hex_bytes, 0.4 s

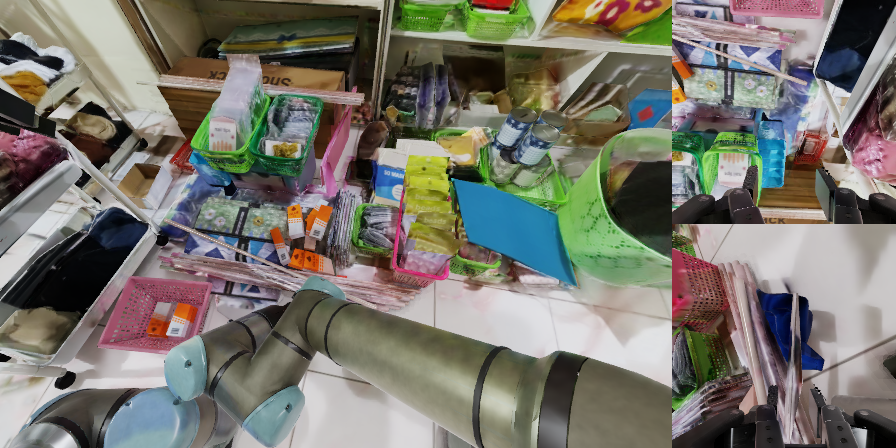R -83 664 169, 44 76 48, -52 65 -56, 28. L -439 249 315, 3 88 47, -100 0 8, 49. Camera 757, -2 86 51, 100 2 0

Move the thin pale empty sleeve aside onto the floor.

8057F78DD800800800AEA8008008008008008006F0
